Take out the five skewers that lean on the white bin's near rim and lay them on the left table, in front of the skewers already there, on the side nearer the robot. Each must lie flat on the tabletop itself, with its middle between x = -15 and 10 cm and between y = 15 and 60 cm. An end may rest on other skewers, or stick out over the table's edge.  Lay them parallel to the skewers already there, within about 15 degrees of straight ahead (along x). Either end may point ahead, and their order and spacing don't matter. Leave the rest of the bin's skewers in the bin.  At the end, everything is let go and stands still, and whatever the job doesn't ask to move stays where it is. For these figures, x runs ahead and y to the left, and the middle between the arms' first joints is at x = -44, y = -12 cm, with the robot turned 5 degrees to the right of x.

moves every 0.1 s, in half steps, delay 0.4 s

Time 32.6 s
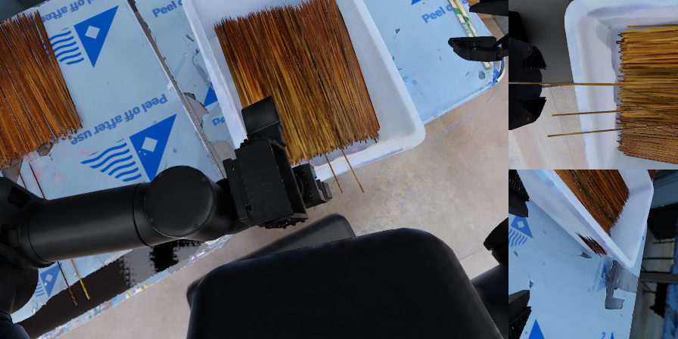C580 R603659356433559544557503582082e624632247 L529655264536593504589465529002e424603234

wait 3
L471498490
L443500479
L459500484
L460502482499500502498e467474468
L445502475499500502498e458468455
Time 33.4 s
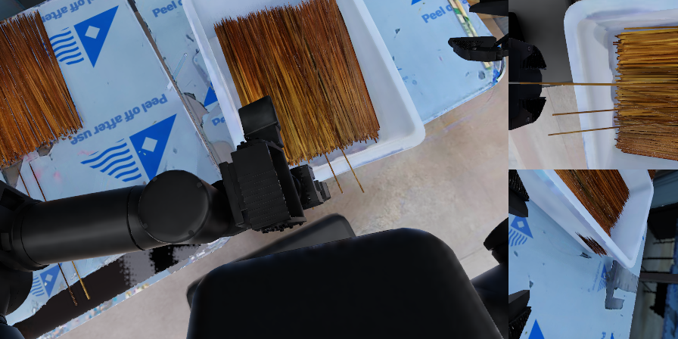C580 R603659356433559544557503582082e624632247 L528654264536593505589464529002e423602234

L429508472499496506498
L432512471497496505498
L433514469497498505498
L432514471497496505498
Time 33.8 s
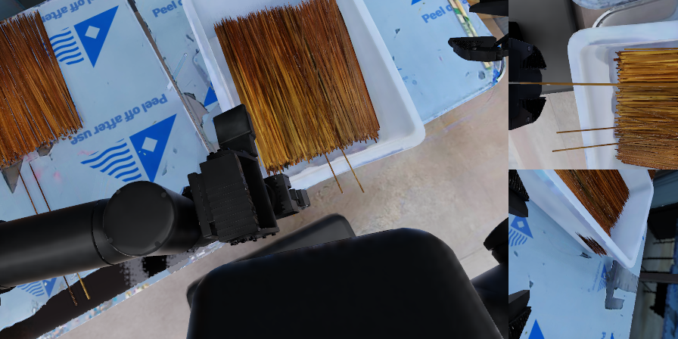C580 R603659356433559544557503582082e624632247 L520654261536593505589464529002e416599227

L434518472497496505498
L434522472497496505498e474472436
L434522472496496507498e479472438
L434524472496496507498
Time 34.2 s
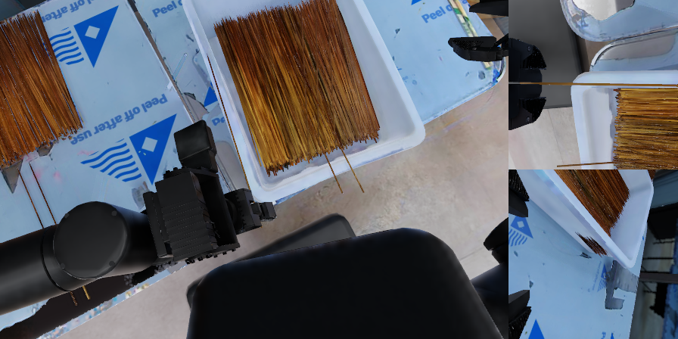C580 R603659356433559544557503582082e624632247 L503656255531595505590469531002e406594212

L435528473496496507498
L438530472496494507498
L438532472496494507498
L438532472496494507498
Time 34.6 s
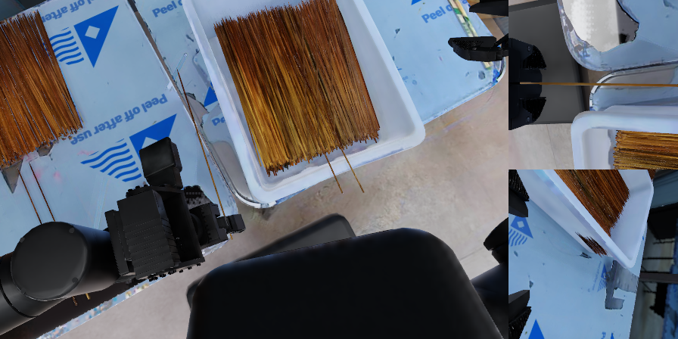C580 R603659356433559544557503582082e624632247 L490660249527596504590473534002e402590200

L438532472496494507498
L438534472495494506498
L438534472495496506498
L438534472496496507498
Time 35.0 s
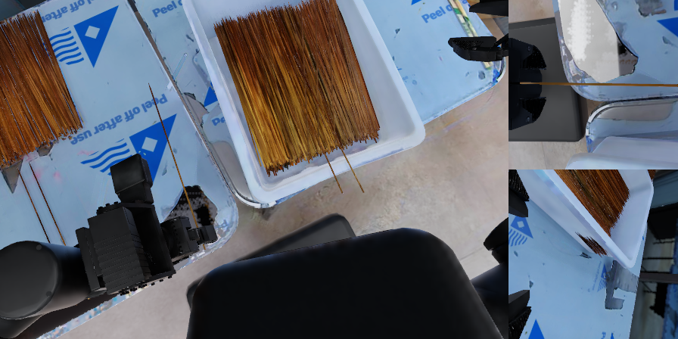C580 R603659356433559544557503582082e624632247 L477665245522598504590479538002e400588188

L439534470496494507498
L439534470495494506498
L439532470495494506498
L439532470496494507498
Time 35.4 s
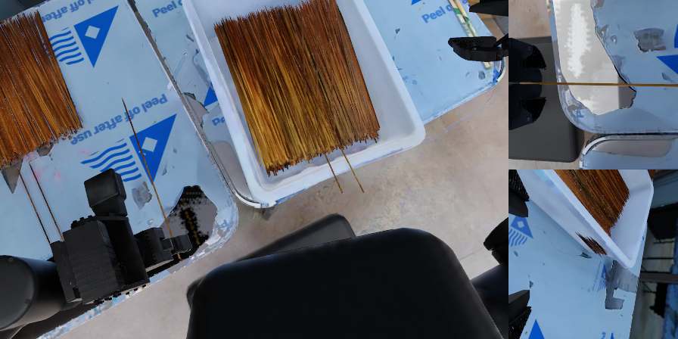C580 R603659356433559544557503582082e624632247 L464671240516599502590484541002e400586178

L439534470496496507498
L439534470495496506498
L439532470496496505498
L439532470497496505498
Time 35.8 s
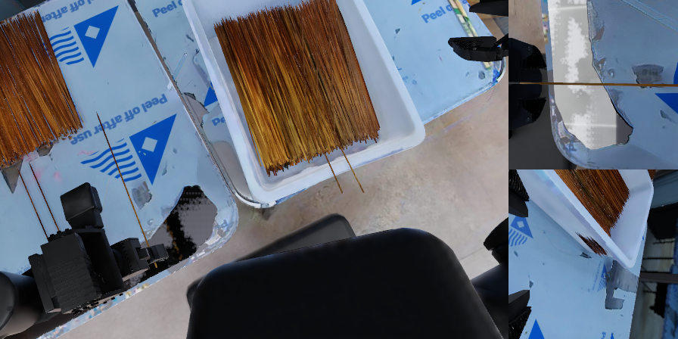C580 R603659356433559544557503582082e624632247 L452678235511599501589490544002e401585170

L437534469497494505498
L457526474496496503498
L457524474496498503498
L451528474498498504498
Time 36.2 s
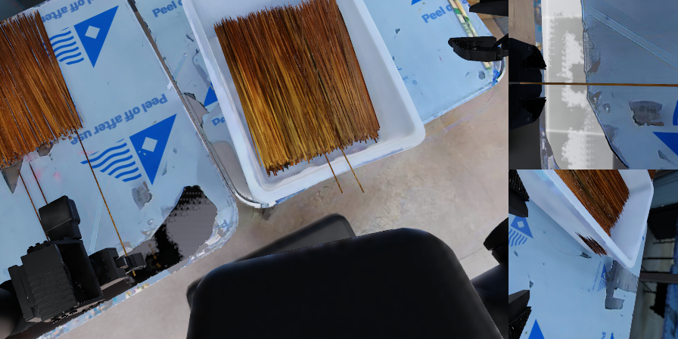C580 R603659356433559544557503582082e624632247 L439684230507600500588494547002e402584165

L439532470497496505498
L457526474
L468528480
L476532481
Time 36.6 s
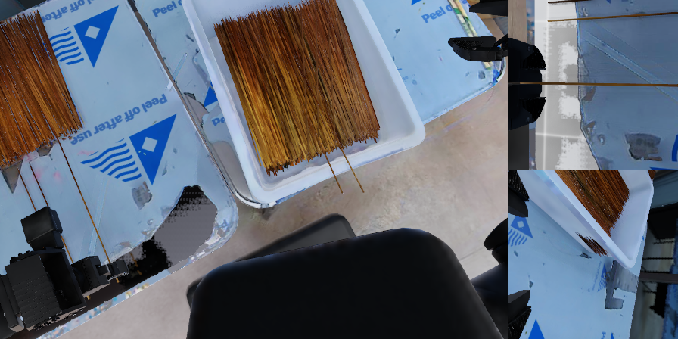C580 R603659356433559544557503582082e624632247 L430688227505600499588496548002e403583162

L479530483
L486524487
L488520488
L493518488
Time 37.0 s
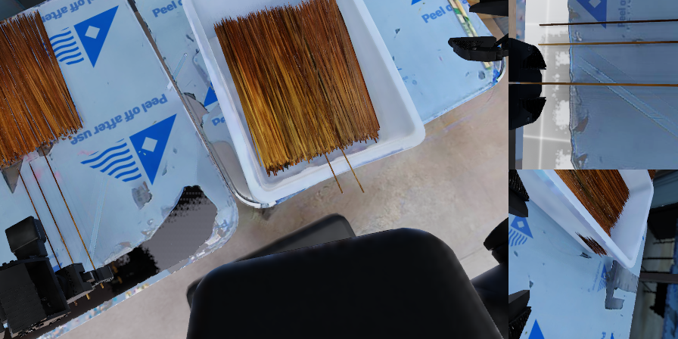C580 R603659356433559544557503582082e624632247 L420694223502600499587499550002e403583160

L495514488
L495512491
L495512493
L495512491
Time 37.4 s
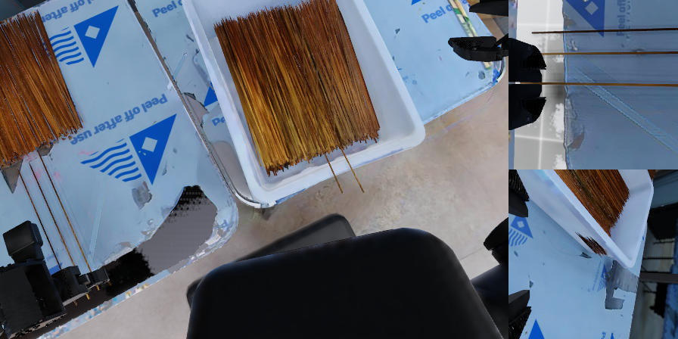C580 R603659356433559544557503582082e624632247 L416699221502600498587499550002e403584161

L498510490
L500508491497500501514
L503508495497500501512
L503506495498500499510
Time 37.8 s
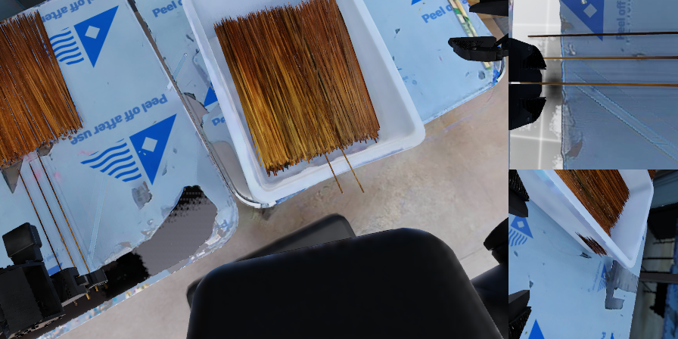C580 R603659356433559544557503582082e624632247 L414701220502600498587499550002e403584161

L503504495
L503502495
L503502495
L504502495
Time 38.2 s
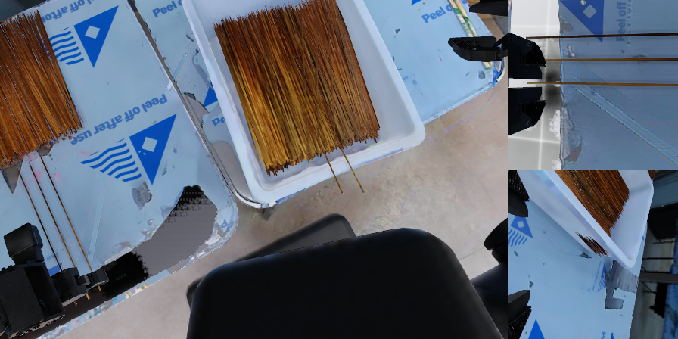C580 R603659356433559544557503582082e624632247 L414702220501600498587500550010e403584162

L504502495
hold
hold
hold
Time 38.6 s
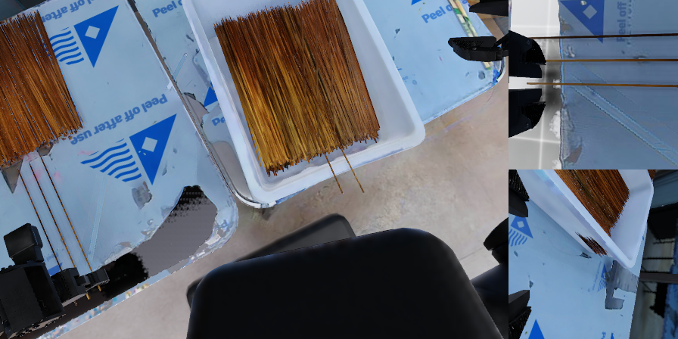C580 R603659356433559544557503582082e624632247 L414702220502600498587500550013e403584162

hold
L513470506500500500510
L523438511500500500510
L549424531502502496508
L574426541503502495500
L589428546504504491500
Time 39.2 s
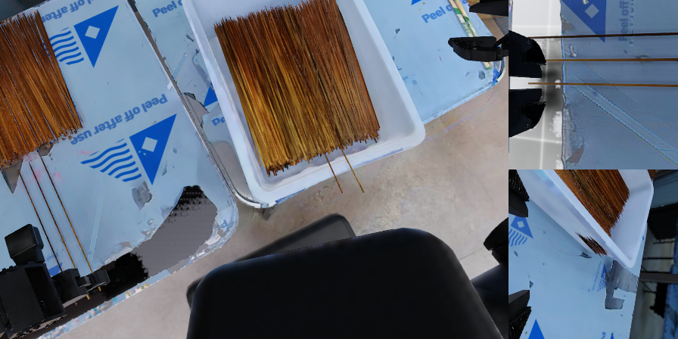C580 R603659356433559544557503582082e624632247 L414702219502600497587500550013e403584162

L591430547503504490500
L589430546503504490500
L592430545503504488500
L590430544503506488500
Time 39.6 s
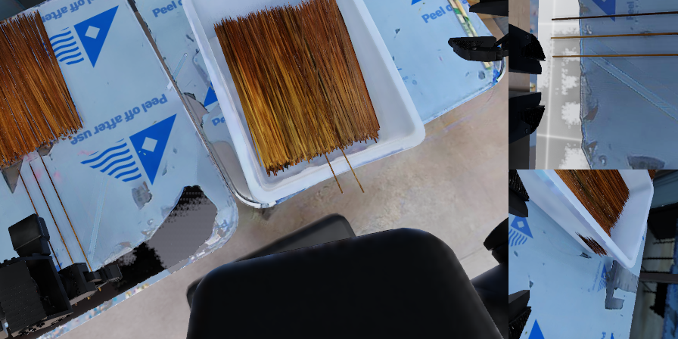C580 R603659356433559544557503582082e624632247 L427688223506600496587497550022e403582161

L592430545503506488500
L592430545503506488500
L592432545502506487500
L579448539503504490500
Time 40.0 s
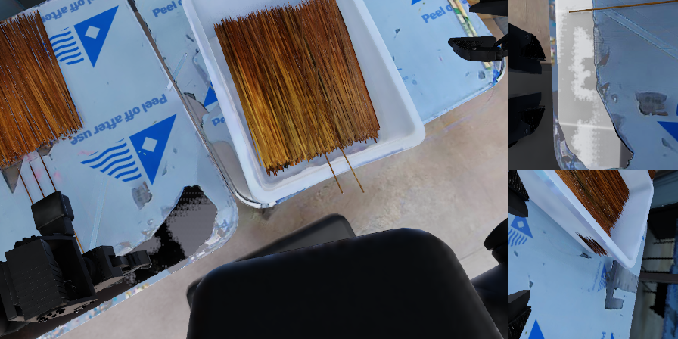C580 R603659356433559544557503582082e624632247 L444676230513599496587490548022e402583165

L566464534504504493500e495488560
L559472529502504492500e498486559
L560480527502504492500
L565488527501504494500
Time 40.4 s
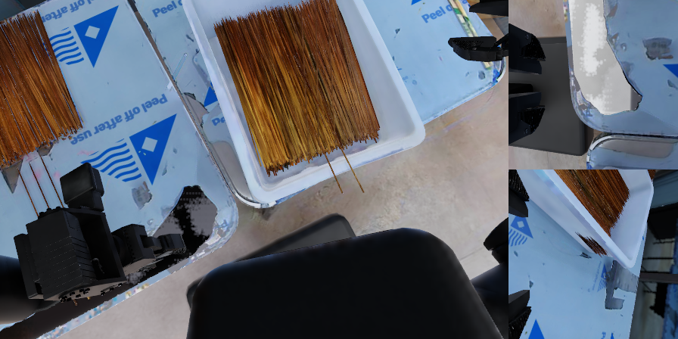C580 R603659356433559544557503582082e624632247 L465661239523597496587481545022e400583177

L566490528501504494500
L568494529502504492500
L568498529502504492500
L568500529502502492500
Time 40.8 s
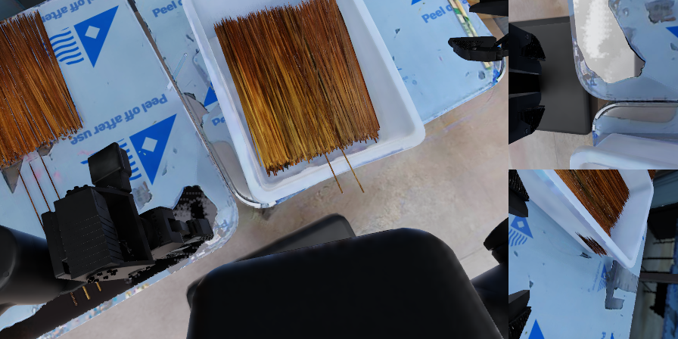C580 R603659356433559544557503582082e624632247 L477656245528596497587476543022e399582188

L567500531502502492500
L567500531499502493500
L567500531499502493500
L568500529501502494500e533540556
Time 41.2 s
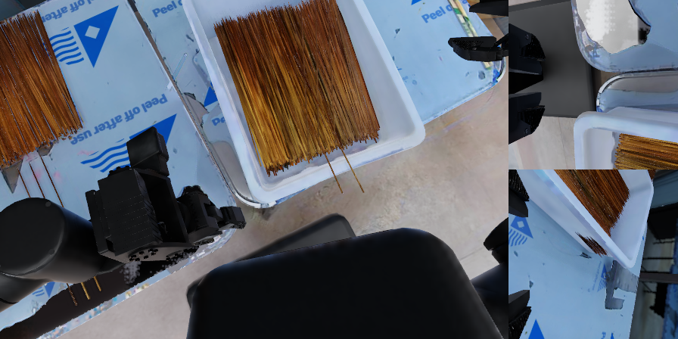C580 R603659356433559544557503582082e624632247 L492655251534594496586470541022e402584203

L568500529501502494500e537546552
L570500530502502492500
L548500524
L548500524502502496500
